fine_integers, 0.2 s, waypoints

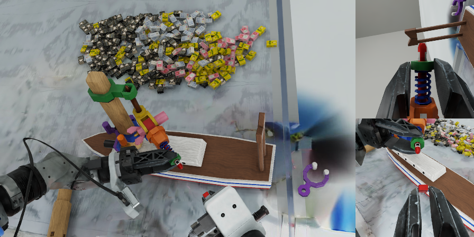R 217 -97 150, 71 63 -32, 66 -75 2, 9. L 287 -24 152, 23 -97 -5, 14 8 -99, 21. Camera 0 -198 717, 53 25 -81, 14 -97 -21
21671,-9684,15031,-21138,-8188,-15338,892,28741,-2406,15213,-804,20980,-19608,2120

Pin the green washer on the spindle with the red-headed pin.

21653,-9692,15015,-21147,-8207,-15320,0,29424,-1785,15128,-758,21019,-19296,15
